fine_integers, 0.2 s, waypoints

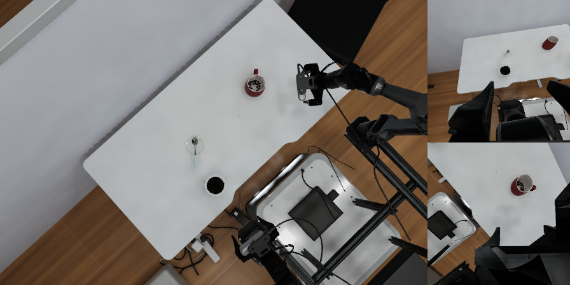R 297 -227 255, 21 11 -97, 81 -58 10, 100. L 89 294 360, 71 -5 -70, -12 -99 -5, 100. Camera 314 236 1364, 6 -6 -100, -68 -73 0
29732,-22698,25504,-27642,-14341,-3747,9980,8941,29424,36008,28846,-2065,12182,9980

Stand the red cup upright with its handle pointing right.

33369,-20903,23929,-26556,-16597,-2896,9980,8941,29423,36008,28846,-2065,12182,9980
